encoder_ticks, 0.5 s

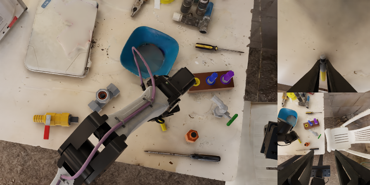R joints -13 75 91 -80 -5 -11, 272 -278 308, 45 -1 -90, -2 -100 1, 51. L joints -37 127 90 -53 0 -66, 329 -19 13, 0 0 -100, 48 -88 0, 14. Camera 142 12 990, 23 4 -97, 17 -99 0
1897,2901,3081,1139,1989,1924,51,1623,3496,3074,1450,2046,1303,14

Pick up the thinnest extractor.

1906,2898,3056,1176,1979,1928,35,1626,3465,3129,1353,2056,1304,0
